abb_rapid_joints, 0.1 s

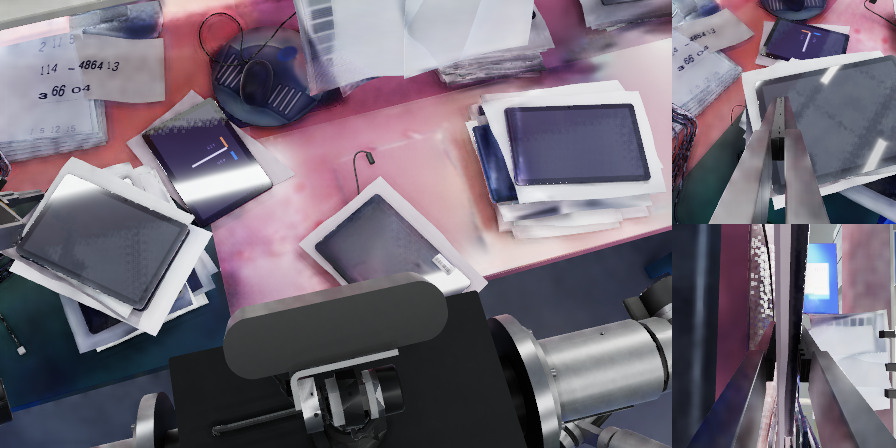R joints 75 -65 -130 -66 23 -51 -96, 236 -211 34, 89 45 -1, 1 0 100, 12. L joints -112 -69 86 -111 -52 101 31, 498 384 219, 41 -50 -76, -77 -64 0, 0. Camera -84 31 1231, 39 -9 -92, -23 -97 0
T_ROB_R: MoveAbsJ [74.8,-64.7,-129.9,-65.8,23.2,-51.2,-95.7], vmax, fine, tool0;
T_ROB_R: g_MoveTo 11.9;
T_ROB_L: MoveAbsJ [-112.0,-68.6,85.9,-111.4,-52.3,101.0,31.3], vmax, fine, tool0;
T_ROB_L: g_MoveTo 0.0;

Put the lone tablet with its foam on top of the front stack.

T_ROB_R: MoveAbsJ [74.9,-65.1,-129.8,-65.4,23.1,-52.0,-95.9], vmax, fine, tool0;
T_ROB_R: g_MoveTo 0.0;
